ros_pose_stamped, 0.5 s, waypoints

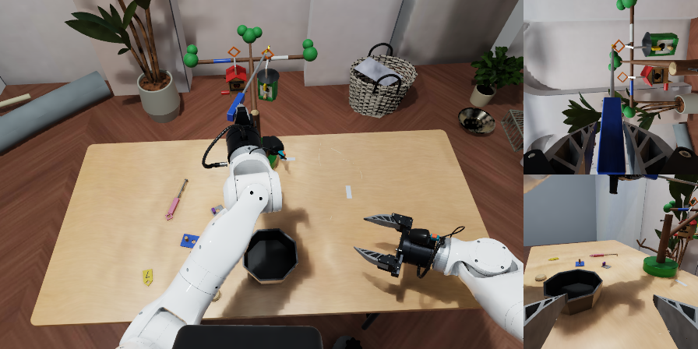R 407 -241 152, 38 90 -20, 92 -39 0, 79. L 635 54 327, 98 15 -11, -12 2 -99, 22. Camera 5 -15 974, 57 1 -82, 1 -100 -1
right_pose: {position: {x: 0.4072, y: -0.2411, z: 0.1520}, orientation: {x: -0.647, y: -0.428, z: -0.526, w: 0.349}}
right_gripper: {position: 0.0785}
left_pose: {position: {x: 0.6352, y: 0.0541, z: 0.3274}, orientation: {x: -0.556, y: 0.497, z: -0.425, w: 0.513}}
left_gripper: {position: 0.0220}

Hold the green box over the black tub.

right_pose: {position: {x: 0.4073, y: -0.2411, z: 0.1516}, orientation: {x: -0.646, y: -0.429, z: -0.526, w: 0.349}}
right_gripper: {position: 0.0798}
left_pose: {position: {x: 0.6342, y: 0.0571, z: 0.3320}, orientation: {x: -0.547, y: 0.501, z: -0.434, w: 0.511}}
left_gripper: {position: 0.0000}
